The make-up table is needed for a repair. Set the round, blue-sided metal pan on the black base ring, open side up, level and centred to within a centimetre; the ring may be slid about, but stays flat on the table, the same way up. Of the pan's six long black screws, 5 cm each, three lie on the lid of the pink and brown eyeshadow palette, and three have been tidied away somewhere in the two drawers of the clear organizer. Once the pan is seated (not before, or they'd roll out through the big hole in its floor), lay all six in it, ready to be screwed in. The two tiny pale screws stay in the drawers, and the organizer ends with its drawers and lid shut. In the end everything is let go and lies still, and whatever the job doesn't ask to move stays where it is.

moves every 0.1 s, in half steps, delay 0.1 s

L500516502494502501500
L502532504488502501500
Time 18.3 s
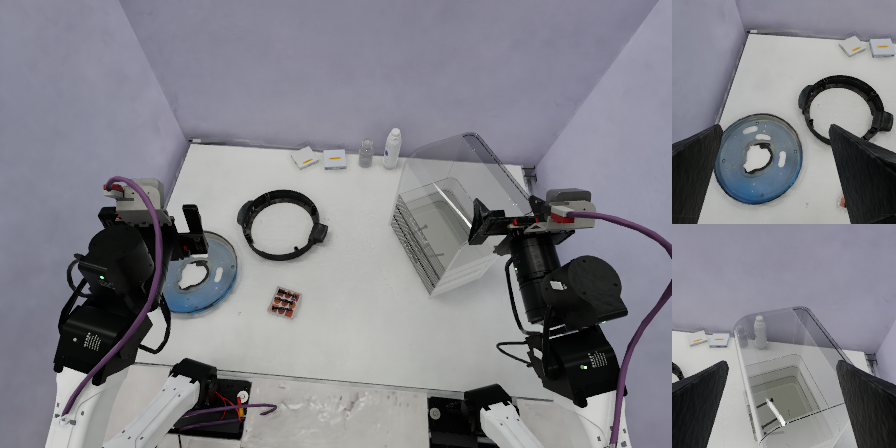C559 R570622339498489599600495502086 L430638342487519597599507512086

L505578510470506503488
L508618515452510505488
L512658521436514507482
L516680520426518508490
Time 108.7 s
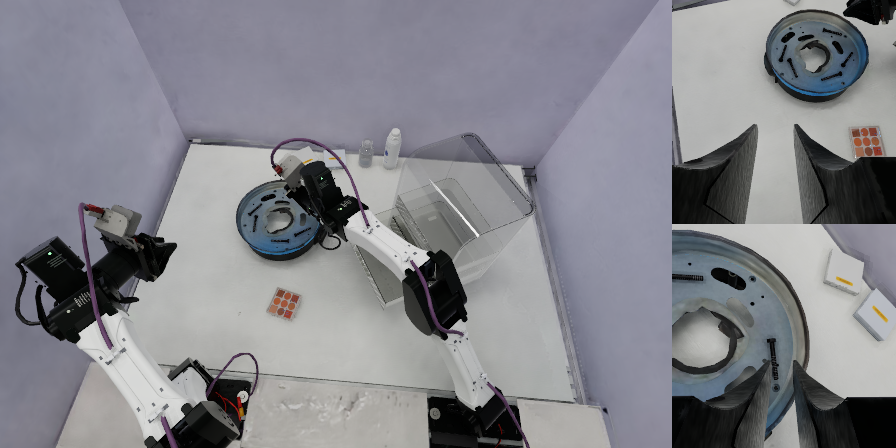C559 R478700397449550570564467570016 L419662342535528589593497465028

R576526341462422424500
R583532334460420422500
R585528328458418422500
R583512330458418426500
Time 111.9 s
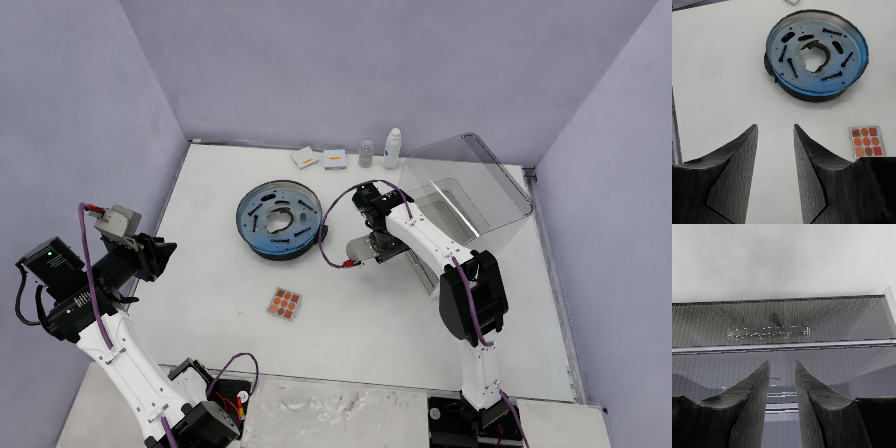C559 R546715366522596515461495592019 L419662342535528589593497465028

R513500491493500495500
R513502493495502494500
R511502493495502494500
R510502495
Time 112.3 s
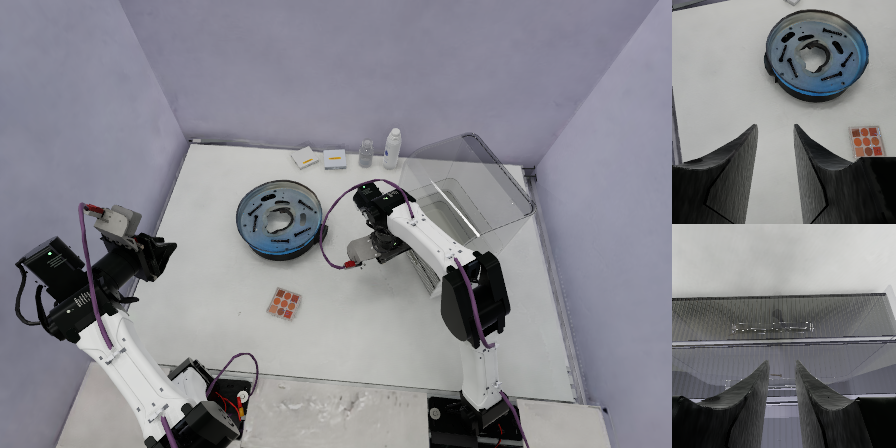C559 R546714365522597514460496591020 L419662342535528589593497465028

R508502497
R506502499
R504502502
R502502504
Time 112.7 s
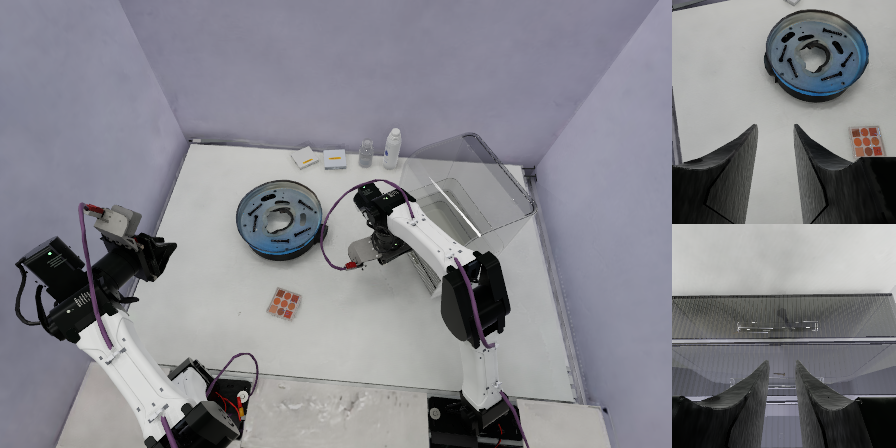C559 R547714364524596512460498591020 L419662342535528589593497465028

R502502504
R500502504
R500502504
R498502504
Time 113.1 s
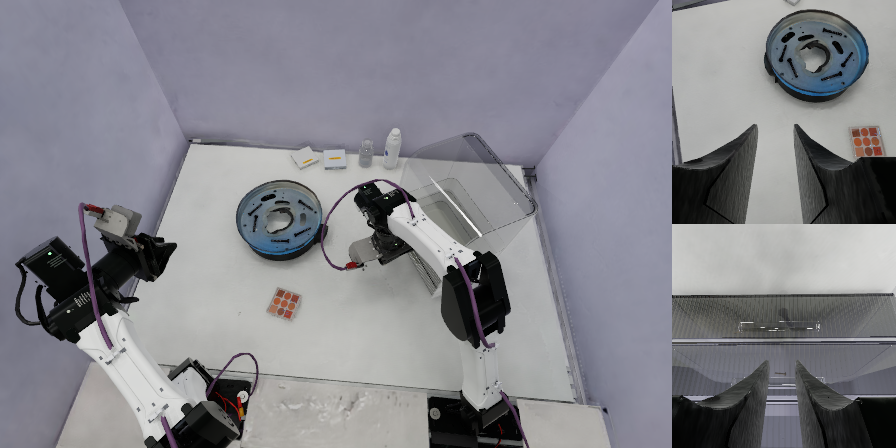C559 R547714364524596512460499592020 L419662342535528589593497465028

R498502504
R486502499
R473502493502500498500
R465510488504500496540
R456520484503500494540
R465548490506498495540
R477578494504496498528
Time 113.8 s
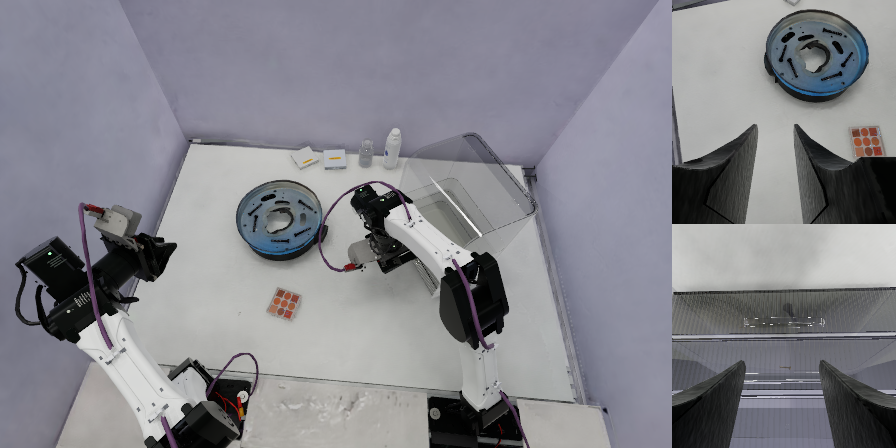C559 R548713363529595514462498592061 L419662342535528589593497465028

R483588494500494500524
R476580499500494504511
R464556506503494510500
R462544506503494510500
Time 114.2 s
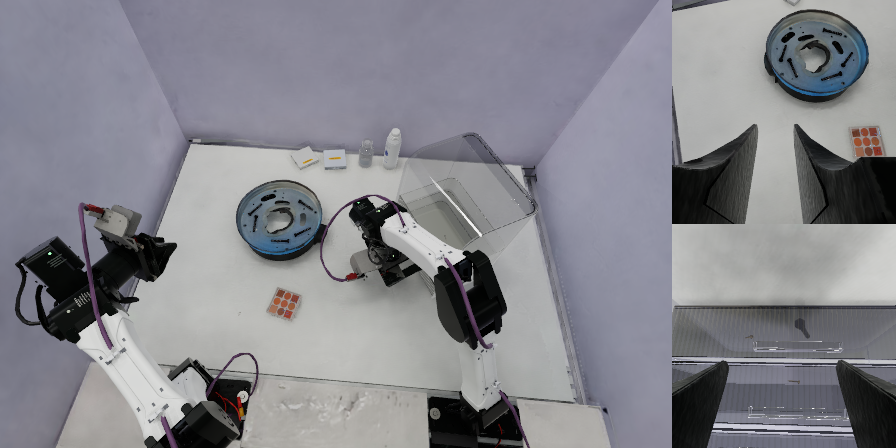C559 R550720361535593514462500592086 L419662342535528589593497465028

R464538502499494510500
R464536498497494510500
R466534498497494508500
R465534496497494508500
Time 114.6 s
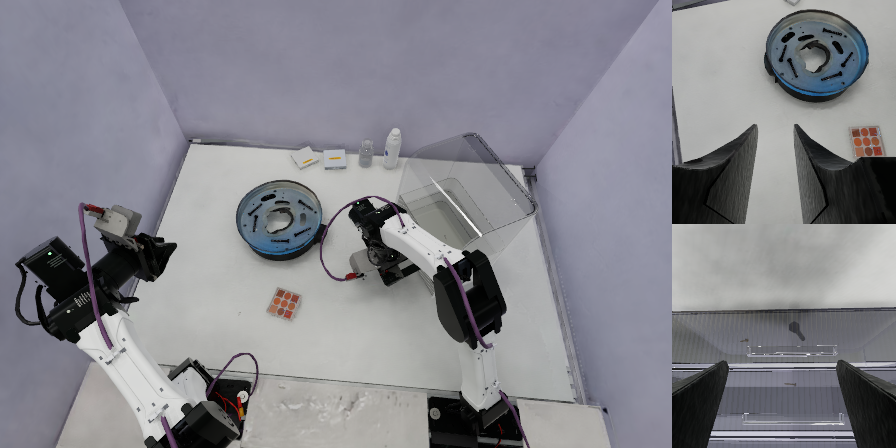C559 R550721362534593516462499592086 L419662342535528589593497465028

R469532495497494508500
R473524493495496509500
R479512494497496508500
R488504497499498506500
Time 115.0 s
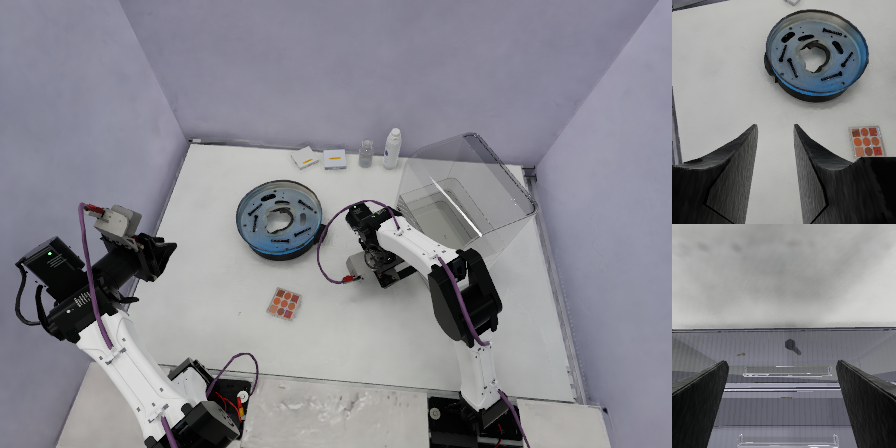C559 R547725362532593515460498592086 L419662342535528589593497465028

R496500498
hold
R502496498
R502494498
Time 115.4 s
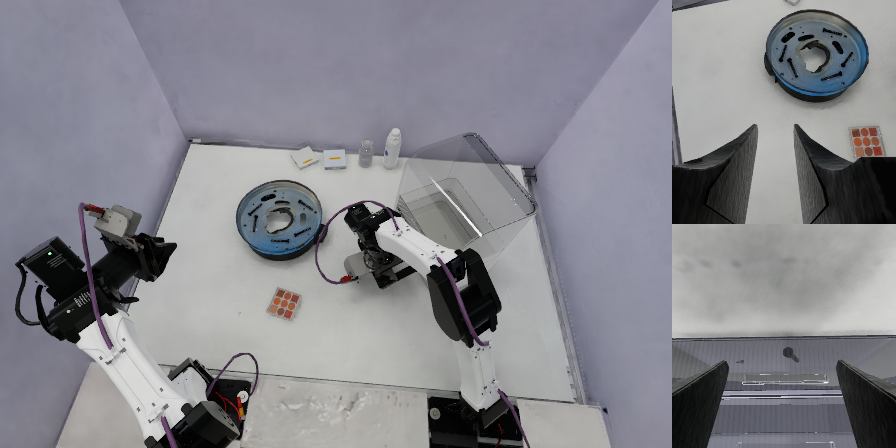C559 R546726362530594515460498592086 L419662342535528589593497465028

R502494500
R502494500
R502494500
R502494500
R502494500
R500494500
R500496502
R500494502
R500496502
R500496502
R500496502
R511494507500496500500
R521492512502494500500
R526492513502494500500
R528490515
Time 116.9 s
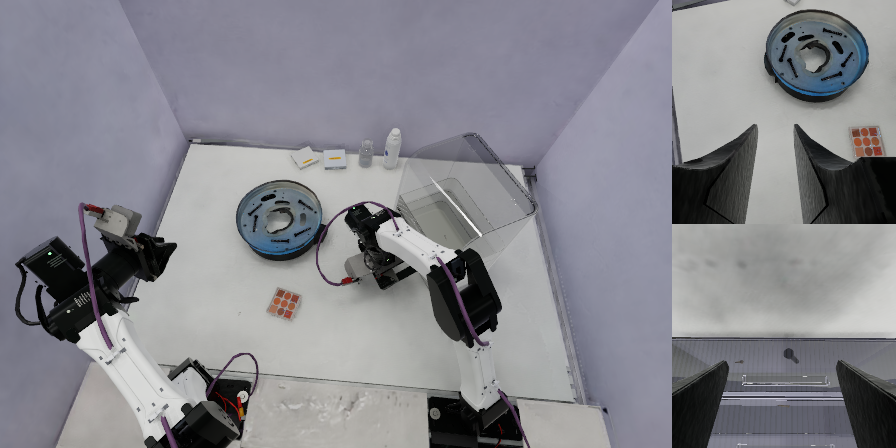C559 R546726361530594514458500591086 L419662342535528589593497465028

R520488518
R512488515
R507490511
R505490510
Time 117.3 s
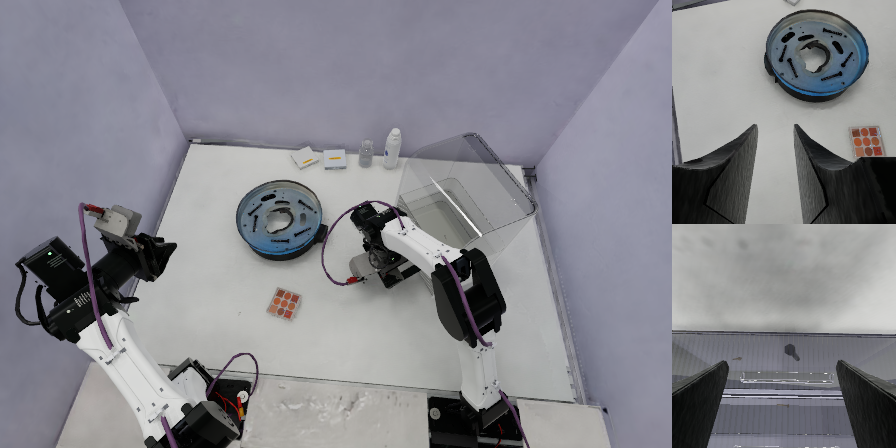C559 R549726362530594514457500590086 L419662342535528589593497465028

R505490510
R507492507
R505492508
R505492506
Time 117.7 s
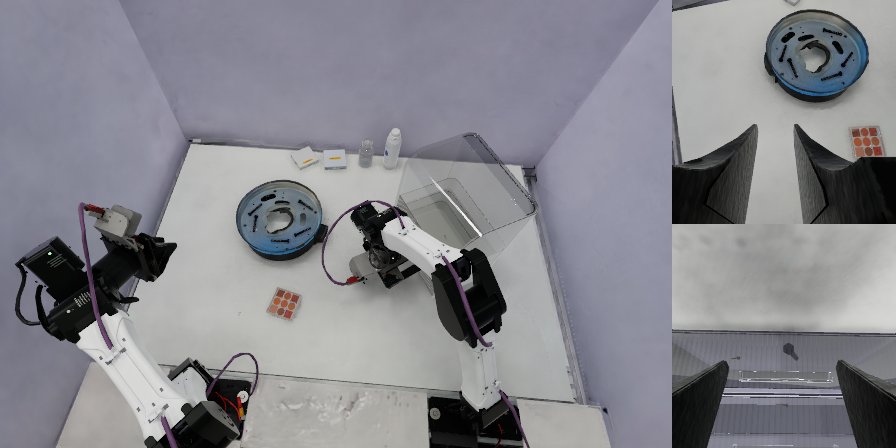C559 R549726363530594515457499590086 L419662342535528589593497465028

R504496504
R504500502
hold
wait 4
R502500502500500498474
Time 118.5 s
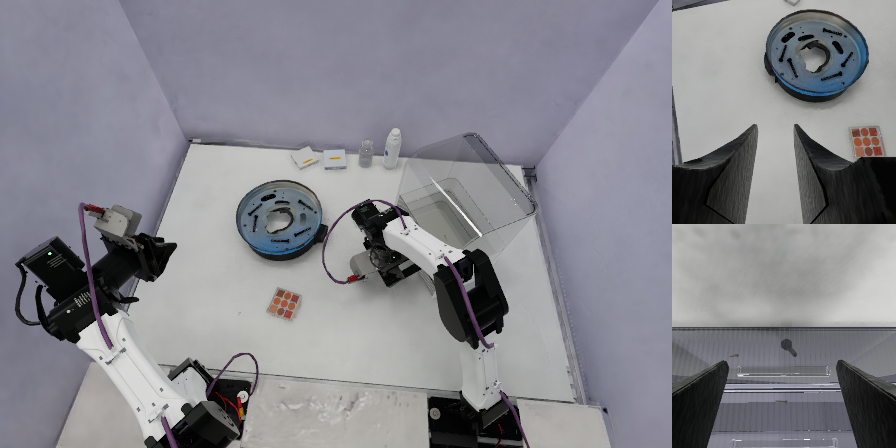C559 R549725363529594516457498590086 L419662342535528589593497465028

R502500502500500498474
R502500502500500498481
R502500500498500498486
R504500498498500498486
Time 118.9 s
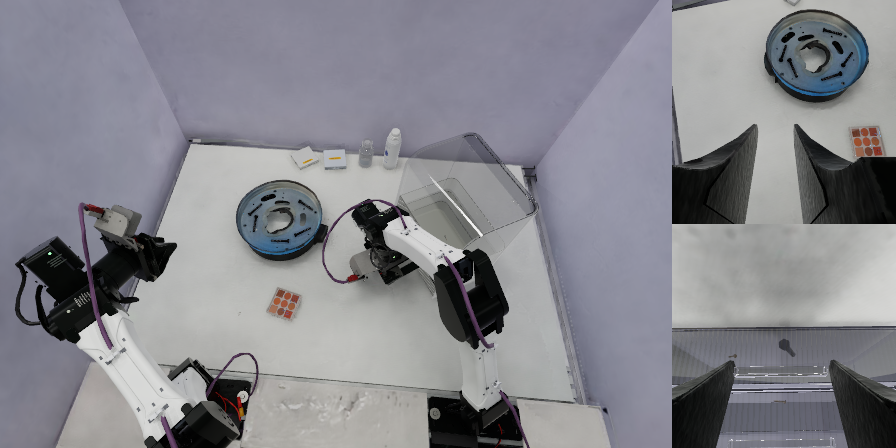C559 R549725364529594517457497590075 L419662342535528589593497465028

R504500498498500498486
R487502495
R475502491498504498490
R441504478
R410504465496506502490
R384504452494506505490
R373502443493504509490
R373502441493504511490
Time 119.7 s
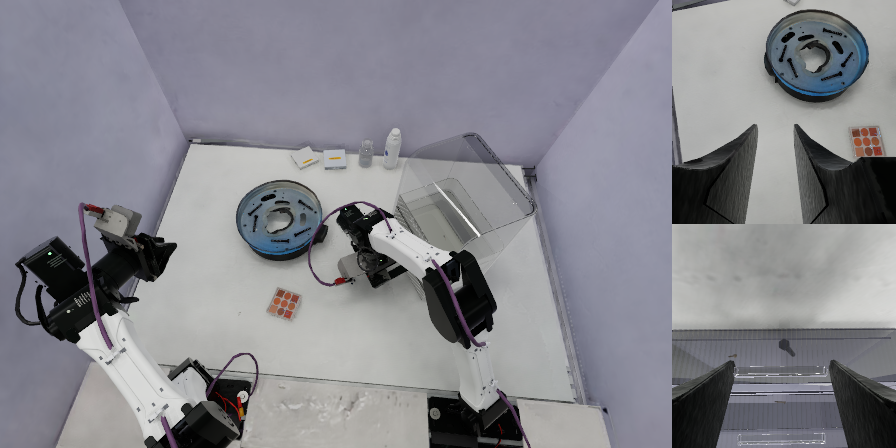C559 R539725360529594516458497591075 L419662342535528589593497465028

R375502441491504513490
R375502441490504515490
R377502440490504515490
R398504448492504515490
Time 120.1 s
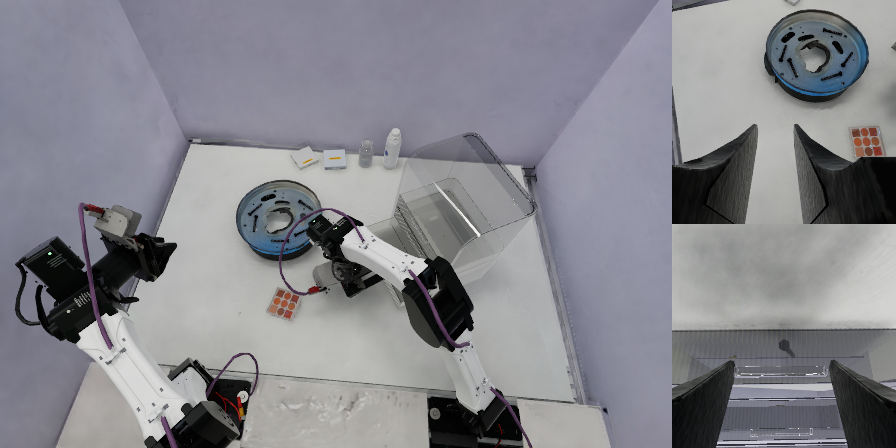C559 R524725354527595515458497591075 L419662342535528589593497465028

R419504456491502513490
R446504467493502511490
R461504476493504509490
R468504479493504507514
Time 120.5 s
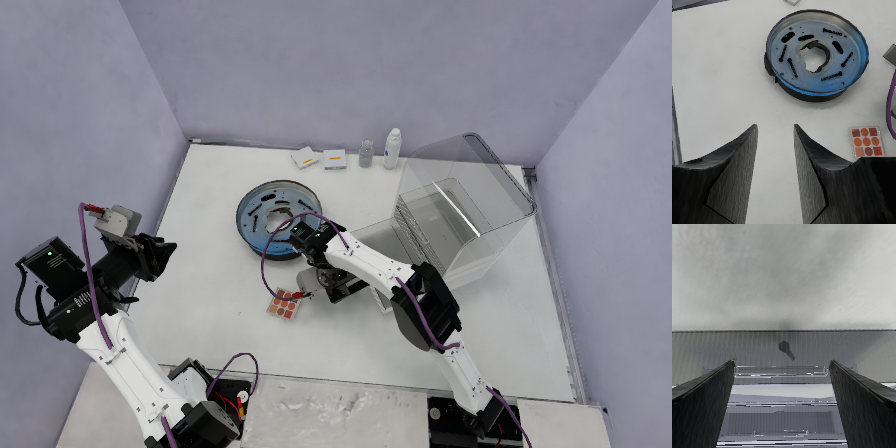C559 R515725350524596514458497591075 L419662342535528589593497465028

R470506479493504507513
R472506479495502507511
R475514476492502505500
R480516478492500503500
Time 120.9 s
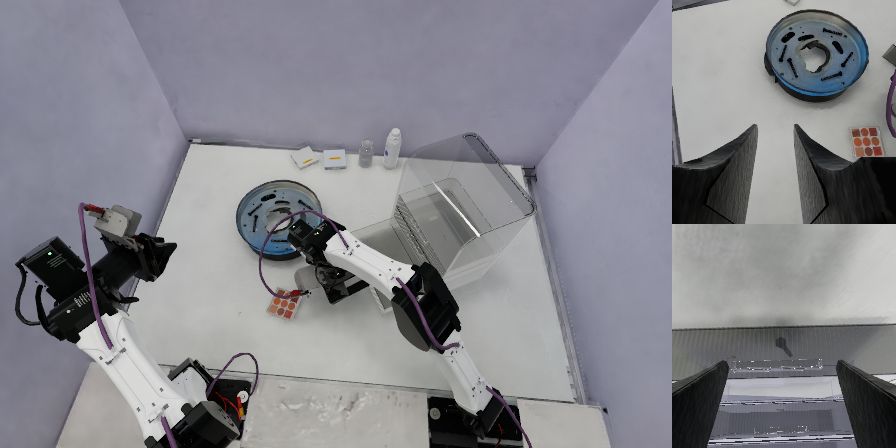C559 R514723351523596515459495591086 L419662342535528589593497465028

R486514483492500503500
R493512493
R498492498
R496470500
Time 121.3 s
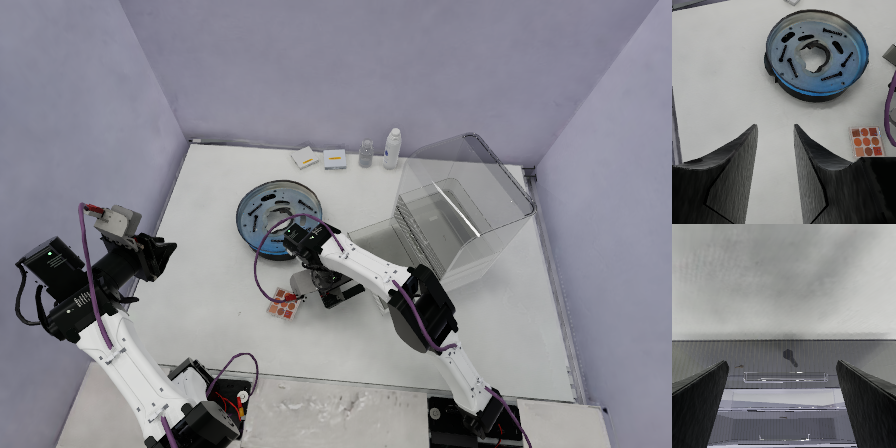C559 R511725348521597512459498591086 L419662342535528589593497465028

R494444501499496512489
R498428498498492522489
R510426503496486535478
R521412512497480549485
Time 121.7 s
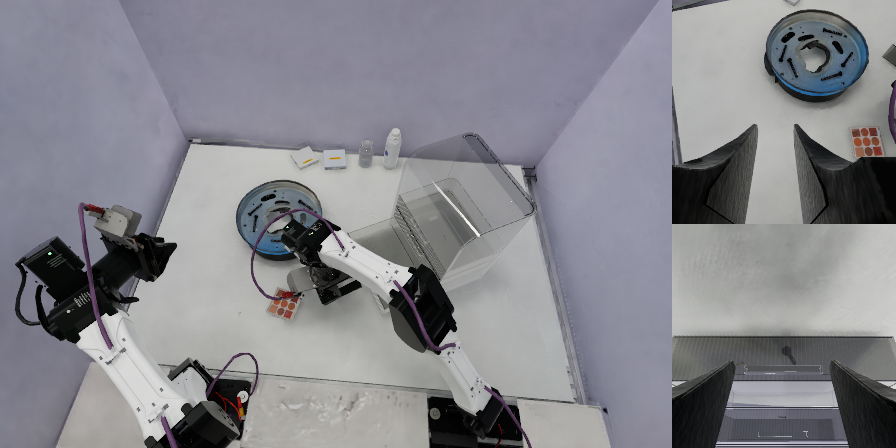C559 R509721347517598509459498591074 L419662342535528589593497465028

R550420537498476561472
R565440562499472568482
R566470572502468572471
R556490571502464572483
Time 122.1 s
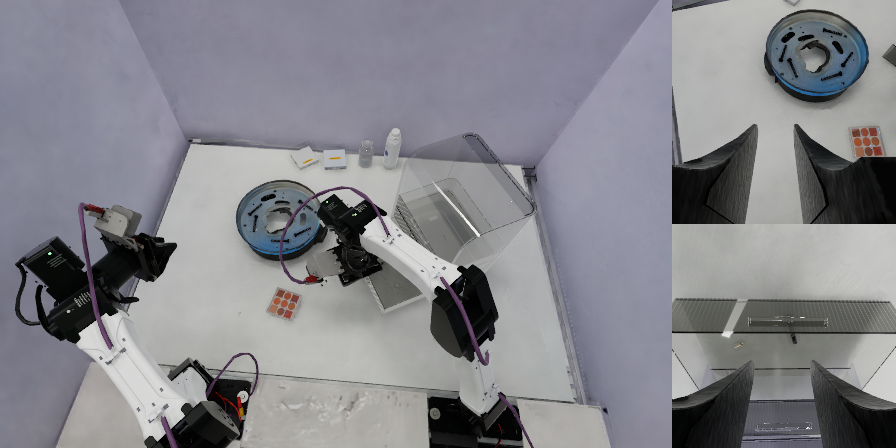C559 R520712351493600504456493590042 L419662342535528589593497465028

R525516550500466556485
R499530532496470541500
R479548512492476523500
R469574493485480510500
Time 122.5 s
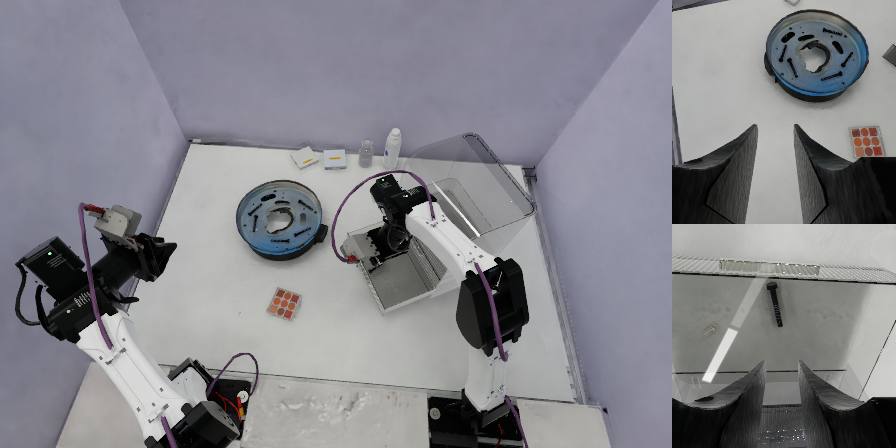C559 R530714359470595499453487587025 L419662342535528589593497465028

R479580492484486504500
R483566494488490501500
R486532499496492504500
R486512501503494506500
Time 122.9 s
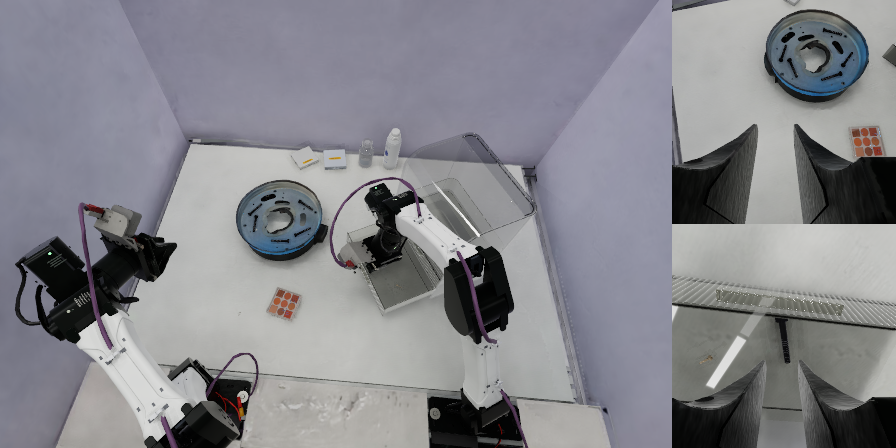C559 R528725357471595488449496586025 L419662342535528589593497465028

R488502503505494508500
R488502503505494508500
R490502501503494508500
R490502501503494506500
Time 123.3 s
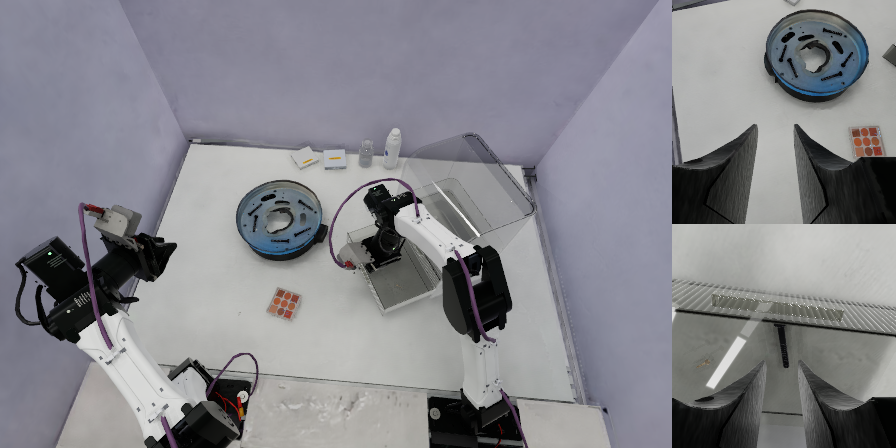C559 R528726357471595488449496586025 L419662342535528589593497465028

R492502499503494506500
R496502498
hold
R498496500
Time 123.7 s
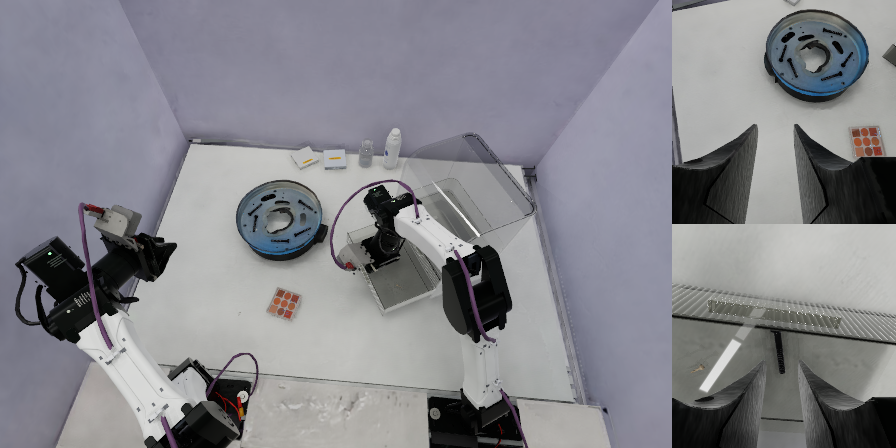C559 R527727358469594487447494584025 L419662342535528589593497465028

R500494500
R500494500
R502494500
R500492500
R500492500
R500492500
R500494500
R500494500
R500494500
R502494500
R502494500
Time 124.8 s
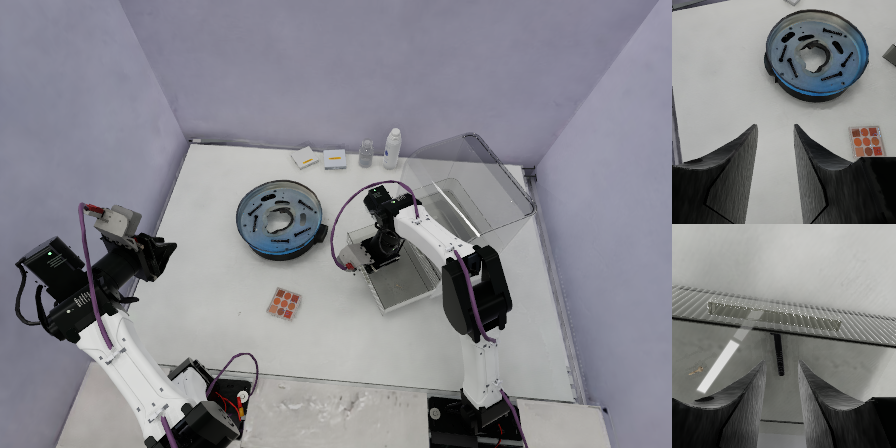C559 R526727358468594488446493584025 L419662342535528589593497465028

hold
hold
hold
hold
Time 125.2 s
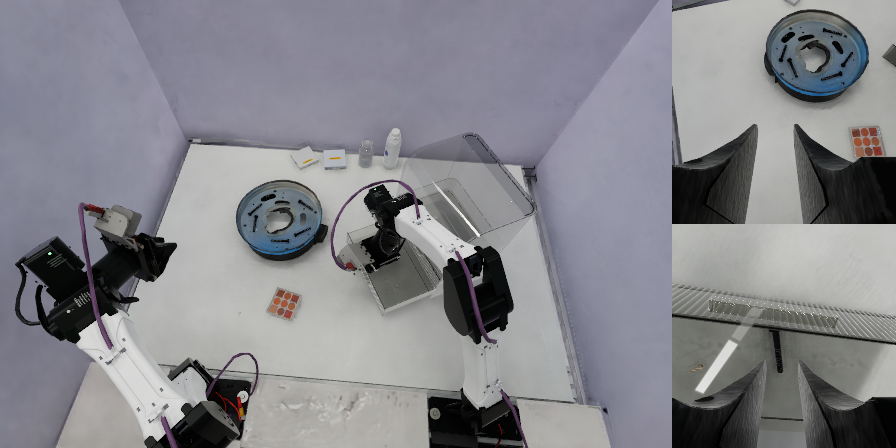C559 R526726358468594488446492584025 L419662342535528589593497465028

R498508498498502498500
R496512498496502496500
R496514498
R498520498496502496500
R500526498494502497500
R502528498494502497500
R504534498491502495500
R504538496489502495500
R504540496489502493500
R503546494487502493500
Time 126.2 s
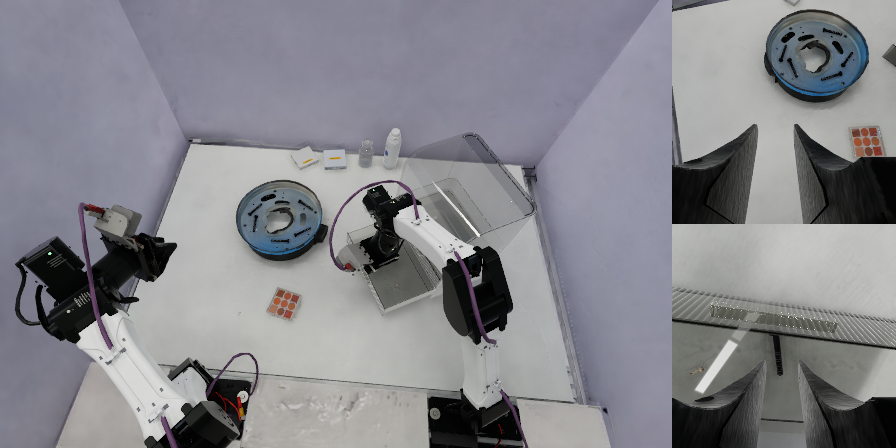C559 R526726357468594488446492584025 L419662342535528589593497465028

R503548494487502493500
R505548493487502493500
R505548493487502493500
R507548493487502493500
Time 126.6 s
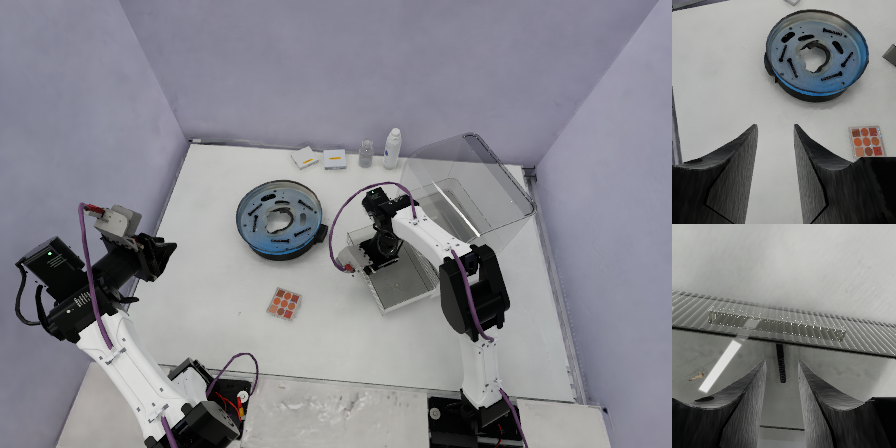C559 R526729357469594486446495584025 L419662342535528589593497465028

R507550493487502493500
R507550491487502493500
R509550491487502493500
R500500500500500500500
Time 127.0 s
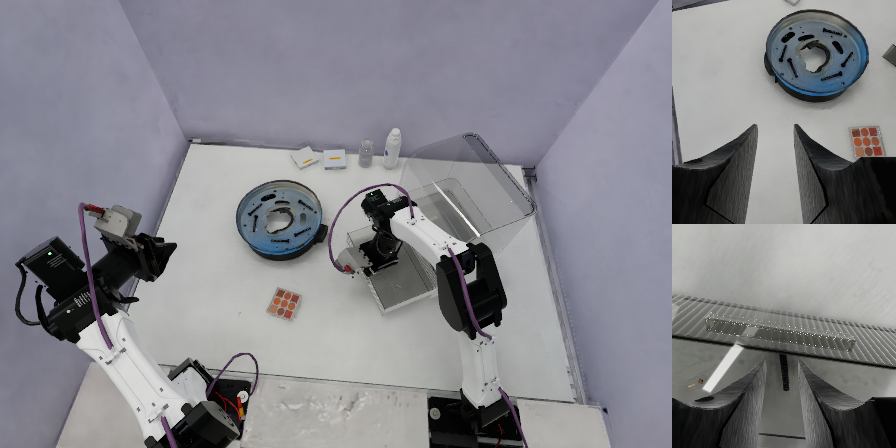C559 R526731356470594484446497584025 L419662342535528589593497465028

hold
R500500500
hold
R500500500500500500476
R500500500500500500476
R502502500500500500486
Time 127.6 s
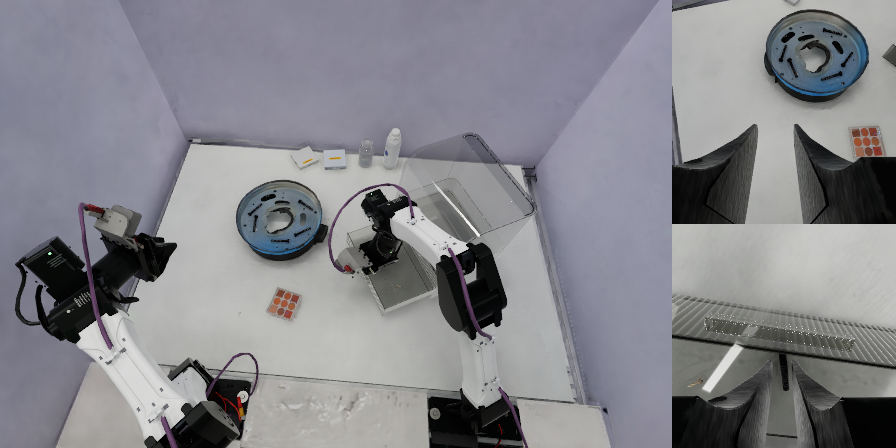C559 R526731356470594484446497584010 L419662342535528589593497465028

R502502500
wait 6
R500484500502500502496
R500468502506500503496
R499420506519500510496
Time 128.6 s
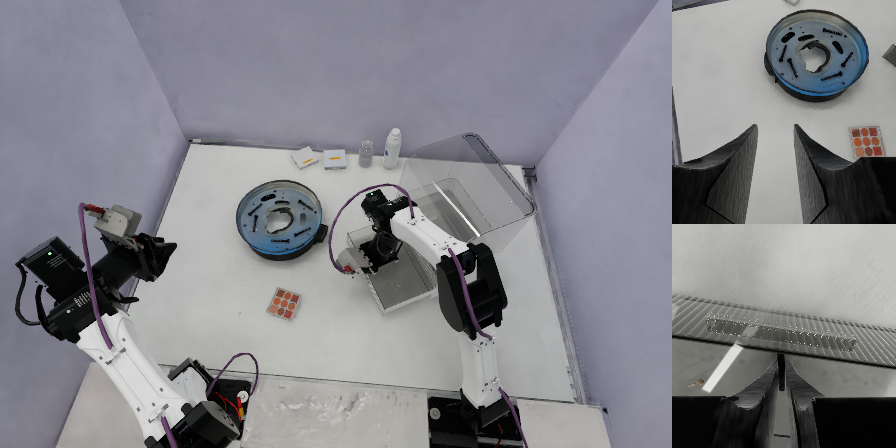C559 R526731356470594484446497584005 L419662342535528589593497465028

R497376512532500515496
R496352517538500518496
R492348519540500520496
R476390519526510519496
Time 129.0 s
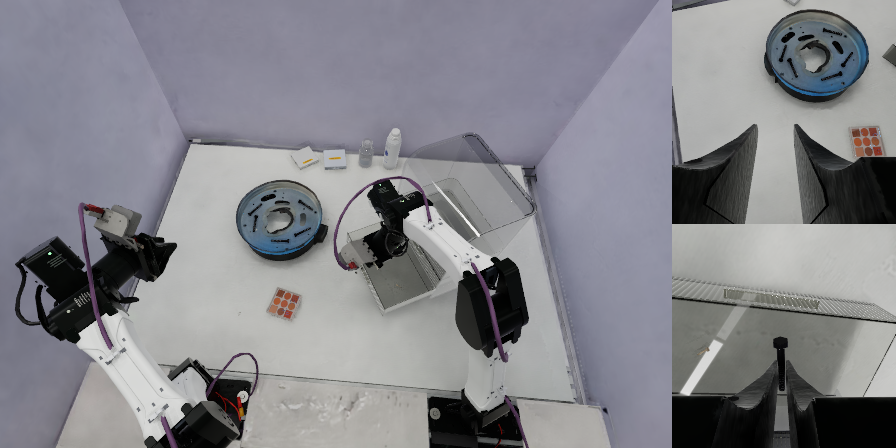C559 R525713357463593499447480582005 L419662342535528589593497465028

R456428521512518521496
R411462531495538533496
R370474544488554543496
R327482556484568556496
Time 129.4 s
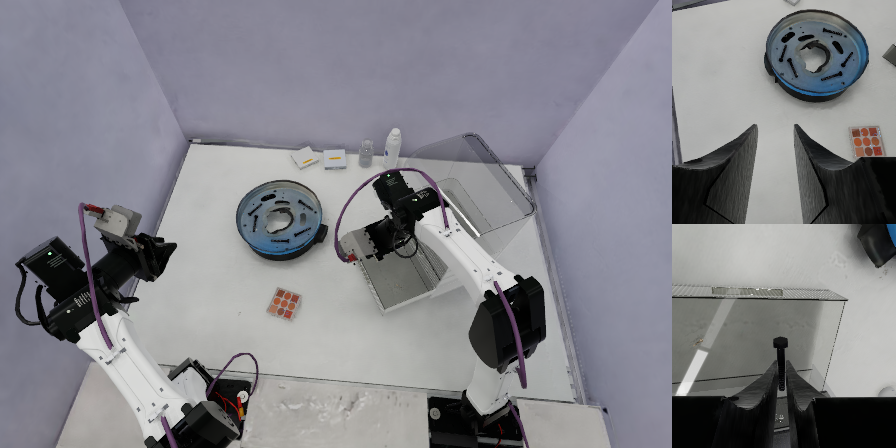C559 R521700358455589509457469585005 L419662342535528589593497465028

R306494565476578561496
R296498570473586565496
R293488576475590569496
R291478580477594573496
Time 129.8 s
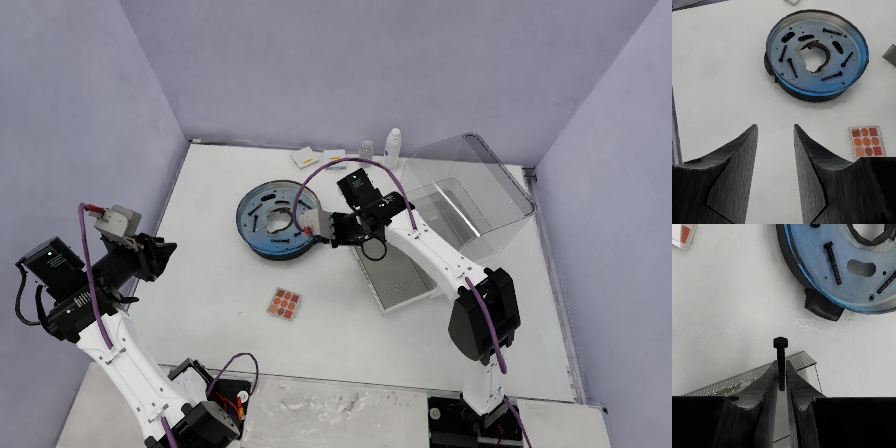C559 R496701362440578517494474596005 L419662342535528589593497465028

R294470586480596575496
R308470588481594570496
R326472587483590568496
R363492579485576552496
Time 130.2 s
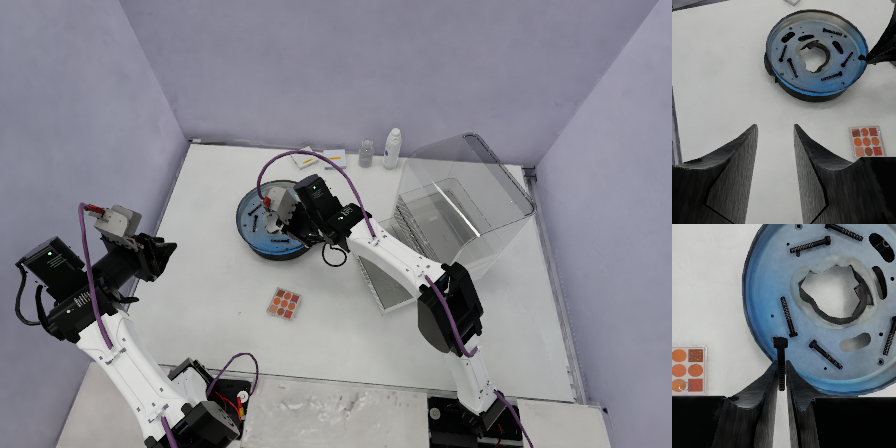C559 R468701367431564534537491592005 L419662342535528589593497465028

R395512569488564539496
R434544559488546519496
R459572549488532503496
R478572541492522497496
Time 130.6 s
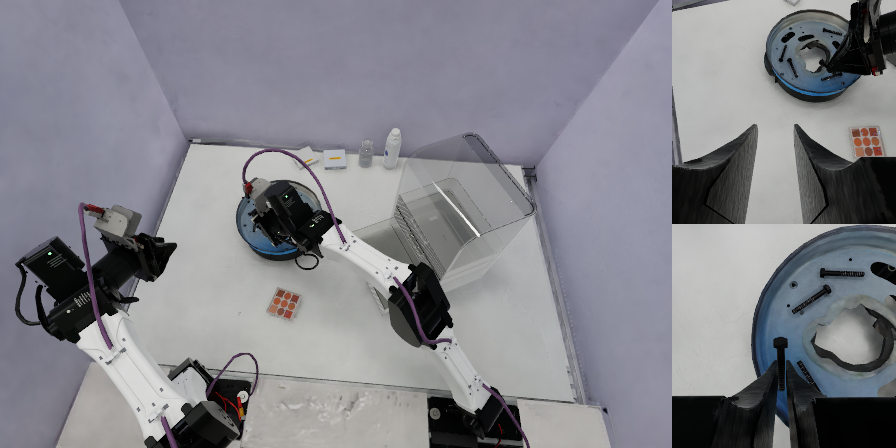C559 R453706372432558545559506580005 L419662342535528589593497465028

R489568529493516495496
R496552523498512496496
R492534523502510500496
R489518525506508503514
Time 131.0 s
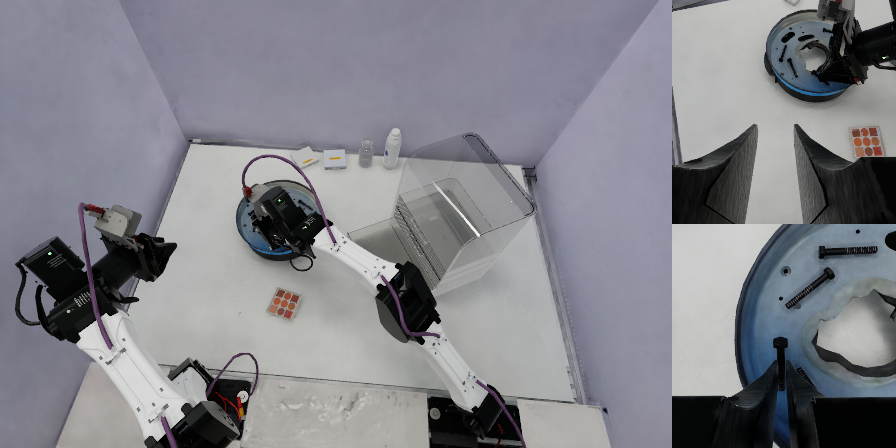C559 R452715373437564545563509577005 L419662342535528589593497465028

R489516525506508503511
R489516527506508503510
R489516525506508503500
R489516525508508503500
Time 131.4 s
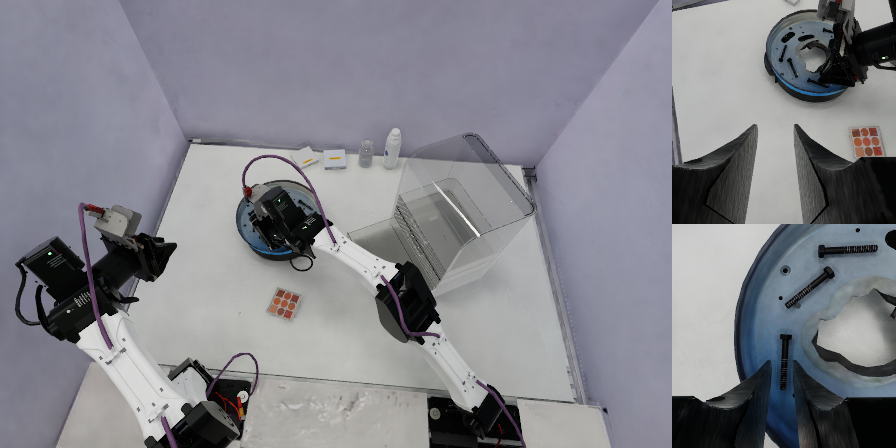C559 R452715373437564545563509577016 L419662342535528589593497465028

R489516525508508503500
R491496525511506507500
R495468525511504509500
R496410523518502518500
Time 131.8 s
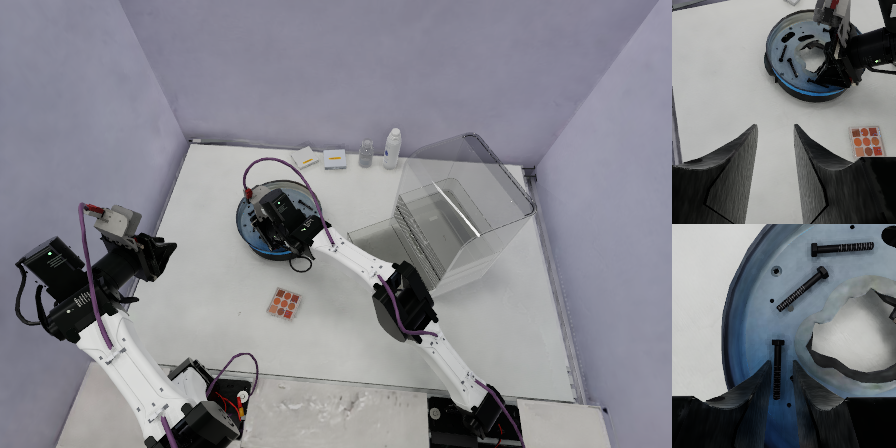C559 R452718375438563547565507575016 L419662342535528589593497465028

R500366522523500524500
R512352515525498524500
R525342507525494524500
R551366489521478504500
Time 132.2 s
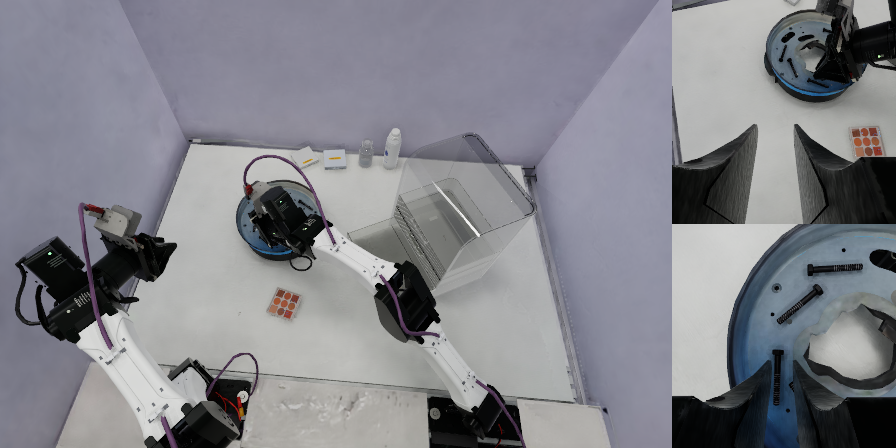C559 R452713376436558550565507575016 L419662342535528589593497465028

R570400473516462484500
R601452443510442459500
R630502414501428438500
R647538390494418424500
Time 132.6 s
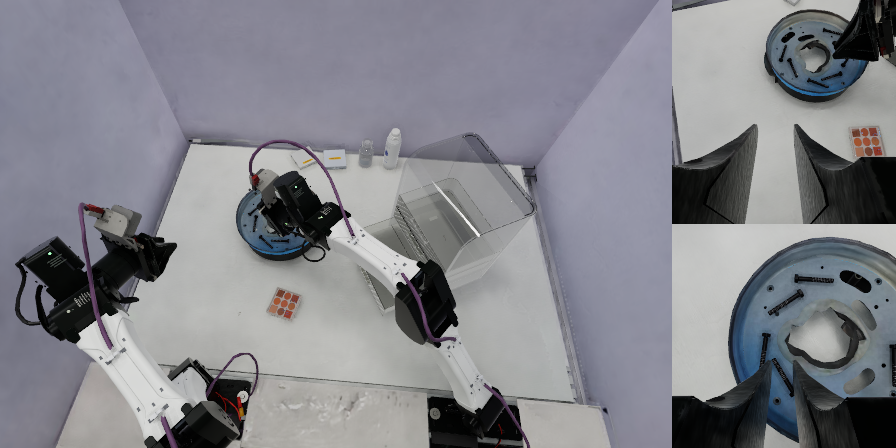C559 R460701375433559545554497584016 L419662342535528589593497465028

R656550381491414418500
R656562379491410416500
R658570377489408417500
R657574383489410417500
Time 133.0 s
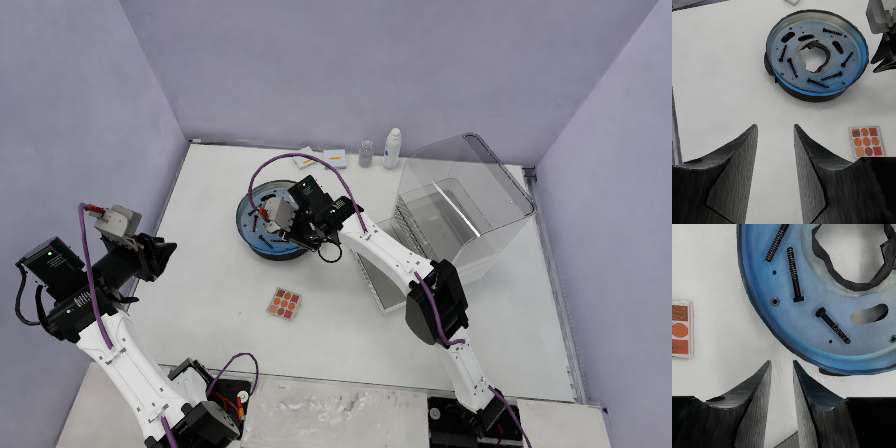C559 R479711363449583521518486597016 L419662342535528589593497465028

R653572389489412419500
R642554413493422430505
R628534434496432442500
R609506466500452462500
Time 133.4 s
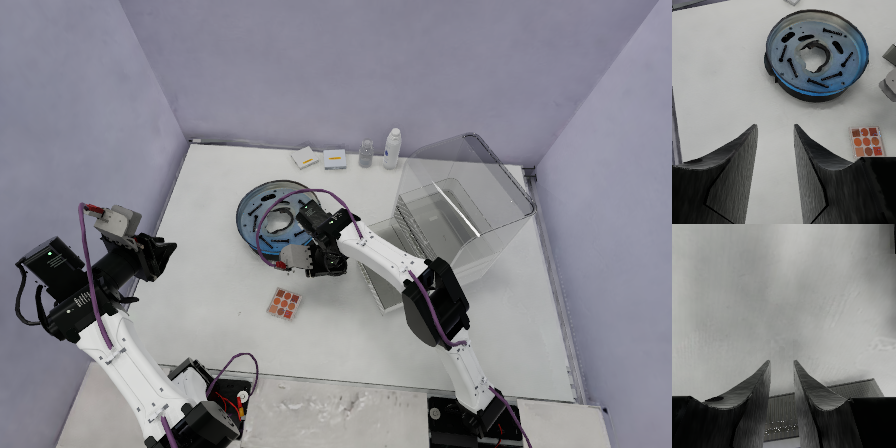C559 R499727350480598501477494597019 L419662342535528589593497465028

R598484492503470476500
R587470507506482481500
R586466515508490479500
R603470525511494471500
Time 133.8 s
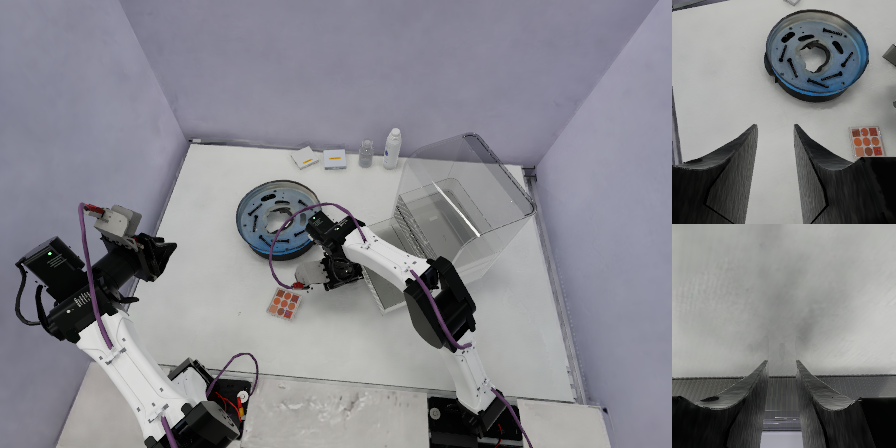C559 R510730349493600500463498593020 L419662342535528589593497465028

R622478527512494463500
R642480533513496454500
R657478542517498448500
R653474542514496456500
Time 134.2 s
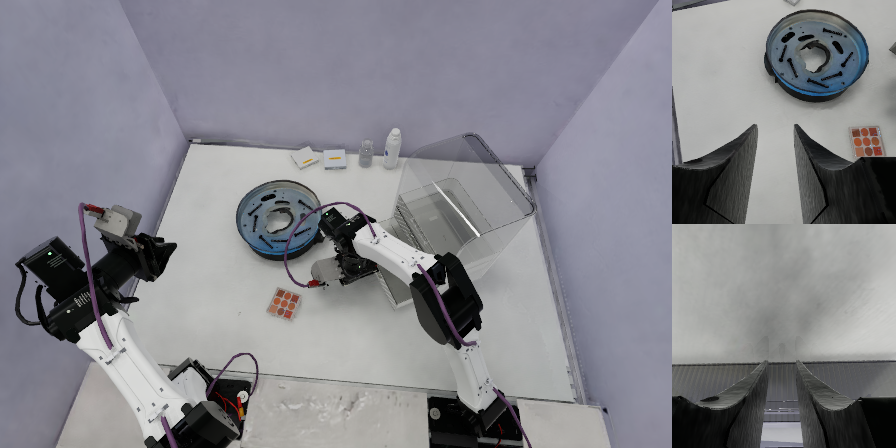C559 R524731355507600507461497592020 L419662342535528589593497465028

R645472541511496467500
R616468528506494479500
R588464519505494485500
R561464508501492490500
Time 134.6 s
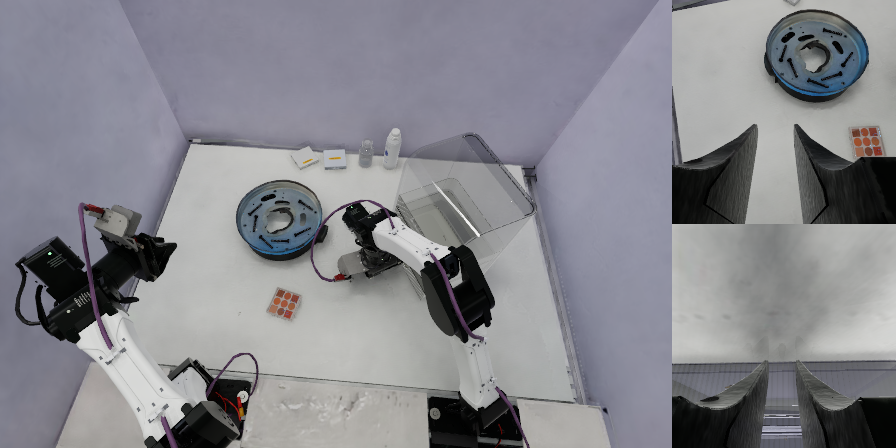C559 R542732363521597511463498593020 L419662342535528589593497465028

R544464501501492492500
R536468494499494494500
R531468491499496494500
R529468489499496494500
